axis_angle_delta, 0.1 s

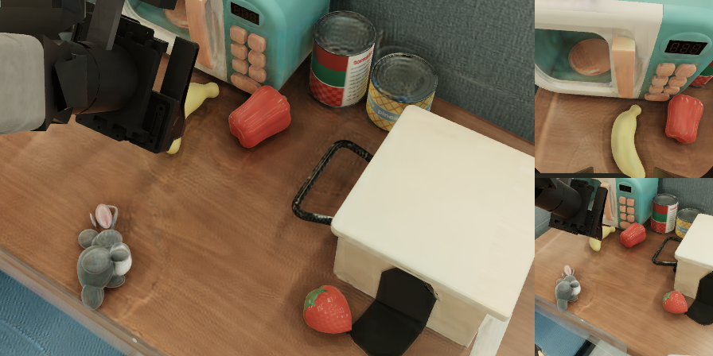R 334 154 47, 73 5 -68, 8 -100 2, 64. Camera 28 -185 597, 47 31 -83, 55 -84 0

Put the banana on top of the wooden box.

position: 4.1 0.8 -0.7; rotation: 0.50 -0.86 0.12 3.2; gripper: 6.4
